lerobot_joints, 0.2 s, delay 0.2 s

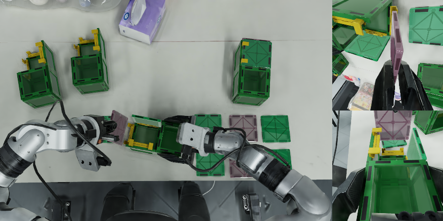R joints -51 -65 66 -14 54 1 30, 245 -13 78, 13 90 -42, 99 -14 1, 81. L joints -55 78 -42 -17 32 -48 -49, 264 115 105, 31 -37 -87, 14 93 -35, 6. Camera 123 -20 860, 24 1 -97, 4 -100 0
{"right_j1.pos": -50.8, "right_j2.pos": -64.9, "right_j3.pos": 66.2, "right_j4.pos": -14.2, "right_j5.pos": 54.1, "right_j6.pos": 0.8, "right_j7.pos": 29.5, "right_grip.pos": 95, "left_j1.pos": -55.4, "left_j2.pos": 77.6, "left_j3.pos": -41.9, "left_j4.pos": -17.3, "left_j5.pos": 31.8, "left_j6.pos": -48.1, "left_j7.pos": -49.4, "left_grip.pos": 7}

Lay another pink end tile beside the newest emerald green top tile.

{"right_j1.pos": -50.5, "right_j2.pos": -65.0, "right_j3.pos": 66.9, "right_j4.pos": -14.1, "right_j5.pos": 54.0, "right_j6.pos": 1.8, "right_j7.pos": 29.4, "right_grip.pos": 77, "left_j1.pos": -56.6, "left_j2.pos": 78.5, "left_j3.pos": -41.4, "left_j4.pos": -16.6, "left_j5.pos": 29.2, "left_j6.pos": -49.0, "left_j7.pos": -50.4, "left_grip.pos": 0}
